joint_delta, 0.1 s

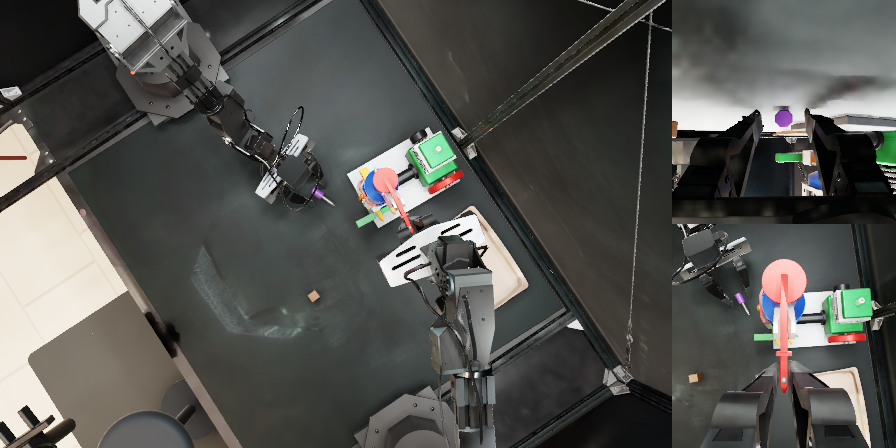R joints -29 1 -8 5 77 157, 200 -70 276, 5 35 -94, 99 -12 1, 6. L joints 11 14 57 -14 -37 7, 112 81 11, 31 -77 -56, 93 38 -1, 37. Camera 92 -31 1059, 2 3 -100, 84 -55 0

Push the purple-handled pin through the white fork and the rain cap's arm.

R500500500500500500494 L500502499500499499463
